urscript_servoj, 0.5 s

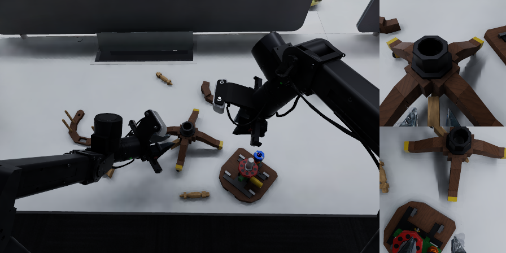R joints 24 102 99 -70 -19 -54, 345 -98 178, 8 41 -91, 98 -19 0, 32. L joints -18 100 44 21 37 25, 371 77 67, 44 -77 -47, -87 -49 0, 24. Camera 4 4 707, 54 2 -84, -1 -100 -3
servoj([0.4220, 1.7860, 1.7203, -1.2165, -0.3391, -0.9446]) # right
rq_move(162) # right
servoj([-0.3223, 1.7433, 0.7616, 0.3726, 0.6395, 0.4394]) # left
rq_move(186) # left

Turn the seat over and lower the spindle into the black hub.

servoj([0.4108, 1.6558, 1.4392, -1.2274, -0.2493, -1.2301]) # right
rq_move(160) # right
rq_move(182) # left
